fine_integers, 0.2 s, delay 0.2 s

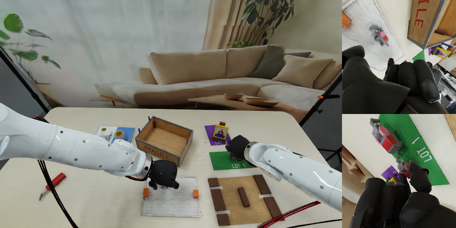R 477 -312 50, 0 0 -100, -99 -15 0, 21, tips -3 -137 189, -3 -166 188, -20 -127 109, -5 -129 101, 11 -125 93. L 342 19 78, -2 2 -100, 26 -96 -2, 58, tips -40 98 194, -37 167 191, -33 122 110, -15 126 104, -3 128 97. Camera 82 -11 704, 72 1 -70, 0 -100 -1
47711,-31155,5005,23842,-20453,47,2079,-347,-13750,18911,-349,-16571,18835,-1965,-12702,10947,-489,-12923,10129,1102,-12453,9257,34224,1891,7792,-30909,-4163,295,5801,-4012,9797,19357,-3690,16720,19117,-3340,12208,10985,-1477,12593,10444,-288,12823,9722

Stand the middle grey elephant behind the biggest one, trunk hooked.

47774,-31137,5065,23829,-20466,76,249,-398,-13771,18924,-351,-16577,18837,-1973,-12706,10940,-497,-12928,10121,1094,-12457,9248,33586,1923,7347,-31155,-1110,-3213,6047,-3942,9841,19360,-3625,16651,19090,-3349,12212,10977,-1477,12593,10443,-288,12823,9721
